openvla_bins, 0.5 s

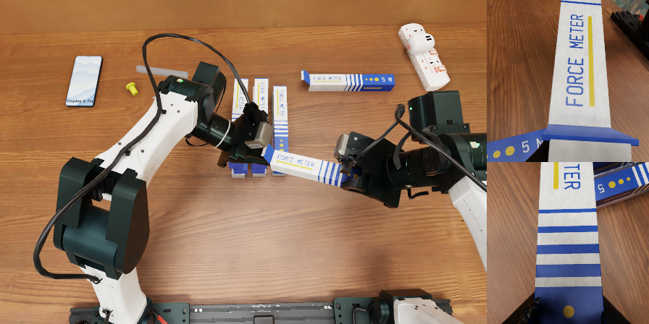R 199 30 637, -45 15 88, 31 -90 32, 32. L 51 -7 682, 85 43 31, -29 87 -40, 13. Camera 801, -1 -34 -94

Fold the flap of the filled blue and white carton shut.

128 128 128 128 128 128 79 125 126 131 131 125 128 36
